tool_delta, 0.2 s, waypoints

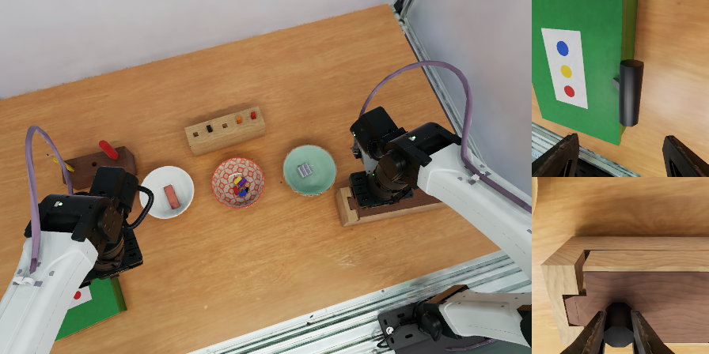R 211 678 174, 0 100 -2, 98 0 19, 18. L -288 642 37, -34 93 -17, 84 38 40, 57. Camera 759, 0 95 31, 100 0 0

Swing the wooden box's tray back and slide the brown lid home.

R500500500500500500486 L500500500500500500499
